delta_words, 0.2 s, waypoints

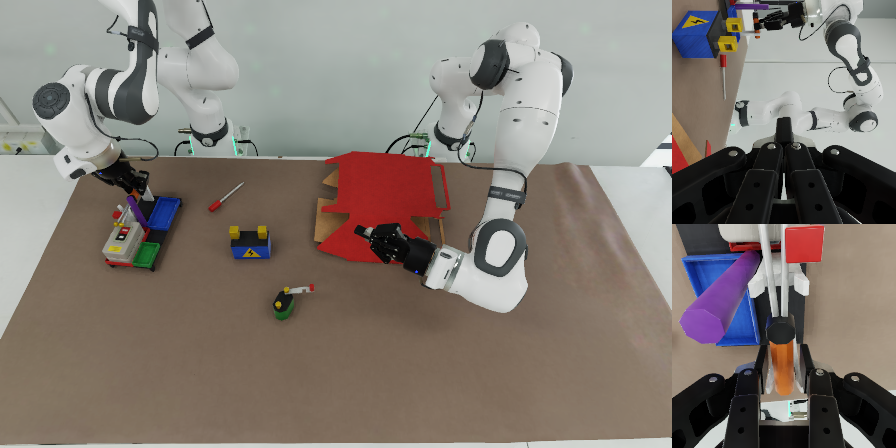R -487 794 689, 2 97 23, -99 -1 14, 31. L 85 703 510, -89 0 46, 0 -100 0, 1. Camera 891, 3 80 60, 100 -4 0

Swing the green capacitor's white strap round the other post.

R right 17 up 38 near 10 tipnear 1 cw 3 close 1 L right 0 tipaway 0 open 1
